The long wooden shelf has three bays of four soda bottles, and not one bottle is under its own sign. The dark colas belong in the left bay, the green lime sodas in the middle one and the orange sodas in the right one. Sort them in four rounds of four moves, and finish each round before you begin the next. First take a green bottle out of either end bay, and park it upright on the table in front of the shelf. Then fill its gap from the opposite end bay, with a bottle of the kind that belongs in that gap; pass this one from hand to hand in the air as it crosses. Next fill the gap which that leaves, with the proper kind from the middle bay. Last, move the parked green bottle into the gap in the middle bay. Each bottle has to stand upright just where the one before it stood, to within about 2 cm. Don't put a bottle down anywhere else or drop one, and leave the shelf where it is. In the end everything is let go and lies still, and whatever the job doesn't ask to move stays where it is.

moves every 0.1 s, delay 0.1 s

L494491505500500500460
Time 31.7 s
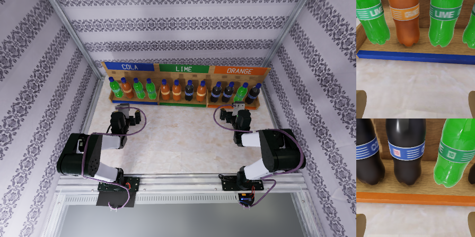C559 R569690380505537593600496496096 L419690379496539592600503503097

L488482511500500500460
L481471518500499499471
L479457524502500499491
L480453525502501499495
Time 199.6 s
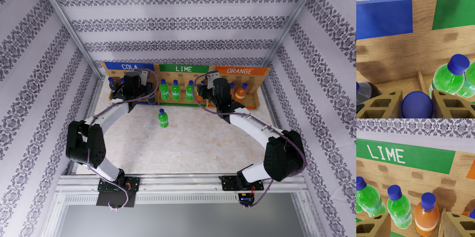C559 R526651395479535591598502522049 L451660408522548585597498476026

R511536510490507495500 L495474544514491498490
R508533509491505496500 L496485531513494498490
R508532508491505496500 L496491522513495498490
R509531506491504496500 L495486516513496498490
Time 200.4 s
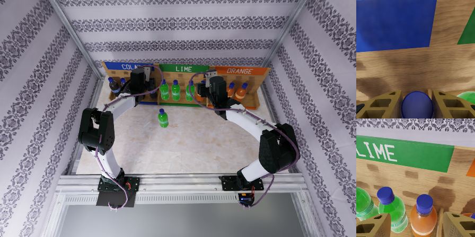C559 R525654399481537591598501520049 L452666418518545587598498481026

R510528503492504497500 L493495504505497501490
R510527504492504497500 L493496503504497501490
R510528504492504497500 L492499502503497501490
R509526502493504497500 L493502501502497502490
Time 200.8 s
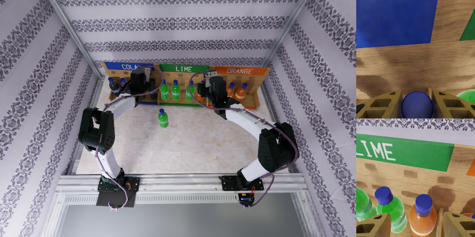C559 R526656400482538591598501519049 L452667418518546587598498481026

R508522500494503497500 L493503501502497502490
R507520500494503497500 L493503501502497502490
R507520499494503497500 L492503501502497502490
R507520499494503497500 L492503501502497502490
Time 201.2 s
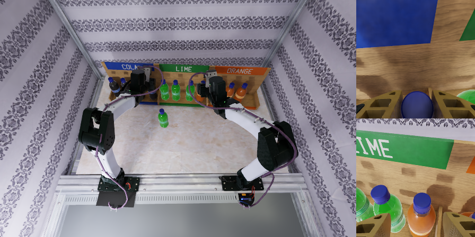C559 R526657400483539590598500518049 L452667418518546587598498481026

R506518499494502498500 L493503501502497502490
R505514499496502498500 L494503501501497502490
R504509499497501499500 L495503500
R501505499 L495503500
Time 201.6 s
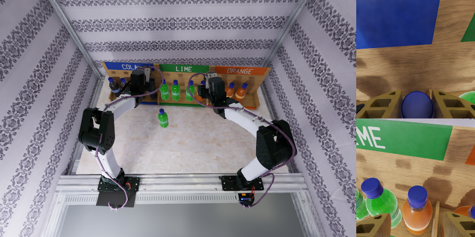C559 R528660400486543589599499516049 L451667418517544588598498482026

R500503499 L495503500
R500502499 L496503500
L497503499
L497503499
